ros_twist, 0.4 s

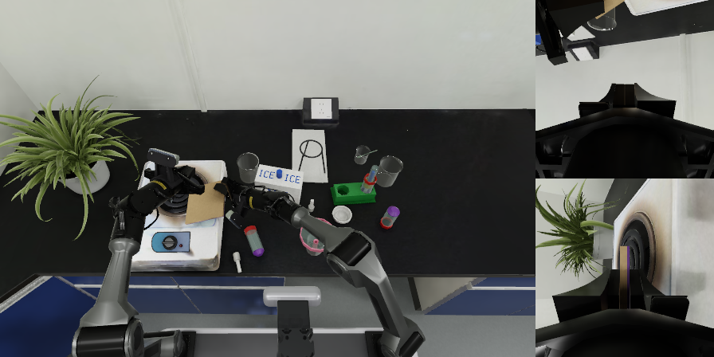R 433 182 156, 45 84 -31, 1 -35 -94, 8. L 398 245 301, 81 -31 -50, 35 94 0, 0. Camera -117 17 998, 57 1 -82, 0 -100 -2

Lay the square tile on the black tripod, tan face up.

right_twist: {linear: {x: 0.065, y: -0.174, z: 0.116}, angular: {x: -0.10, y: -0.13, z: -0.52}}
right_gripper: {position: 0.000}
left_twist: {linear: {x: 0.000, y: 0.000, z: 0.000}, angular: {x: 0.00, y: 0.00, z: 0.00}}
left_gripper: {position: 0.000}
